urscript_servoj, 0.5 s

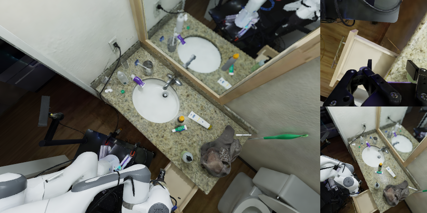R joints -69 -27 -6 -149 -3 123 13, 373 102 186, 1 1 -100, -6 100 1, 70. Camera 293 329 1001, -8 22 -97, 94 34 0
servoj([-1.2040, -0.4690, -0.1031, -2.6076, -0.0462, 2.1393, 0.2319])
rq_move(52)

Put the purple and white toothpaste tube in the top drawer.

servoj([-0.9503, -0.3254, -0.0771, -2.4956, 0.0566, 2.2347, -0.1031])
